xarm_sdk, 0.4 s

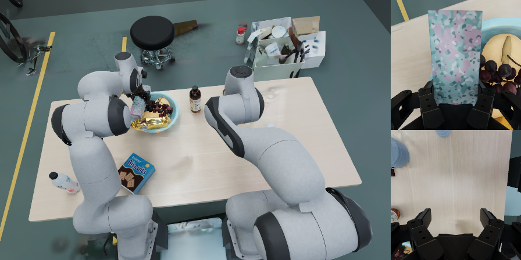R 351 -182 295, -1 0 -100, -100 -3 1, 76. L 637 262 114, 0 -1 -100, -23 -97 1, 57. Camera -154 -32 1176, 49 0 -87, -4 -100 -2
right.set_servo_cartesian([351.5, -181.6, 295.1, 179.4, -0.2, -88.2])
right.set_gripper_position(759)
left.set_servo_cartesian([636.6, 262.3, 113.5, 179.6, 0.2, -13.3])
left.set_gripper_position(571)

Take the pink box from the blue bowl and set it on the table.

right.set_servo_cartesian([374.2, -121.5, 280.1, 179.4, -0.2, -88.7])
right.set_gripper_position(760)
left.set_servo_cartesian([635.9, 262.2, 119.2, 179.6, 0.2, -13.3])
left.set_gripper_position(169)
